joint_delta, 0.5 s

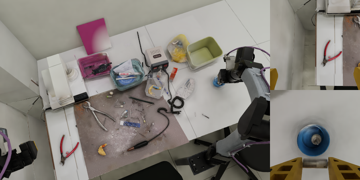R joints -35 102 75 -45 1 -15, 318 -558 95, 25 -19 -95, -37 -93 9, 28. L joints 13 76 98 -82 6 12, 276 372 317, 50 1 -86, 0 -100 -2, 93. Camera 90 23 959, 36 -14 -92, -36 -93 0

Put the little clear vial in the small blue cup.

R484521525508455482472
